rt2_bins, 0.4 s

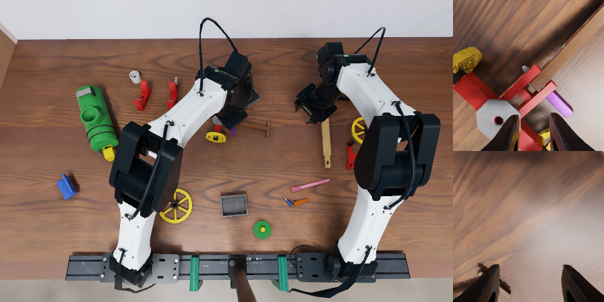R 431 -207 66, 4 17 -99, -74 -66 -14, 40. L 413 17 82, 17 -13 -98, -80 -60 -6, 22. Camera 56 27 794, 34 0 -94, 0 -100 0

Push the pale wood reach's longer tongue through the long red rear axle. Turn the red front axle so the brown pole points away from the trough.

0 128 102 126 114 127 183 145 134 131 128 127 133 72 195
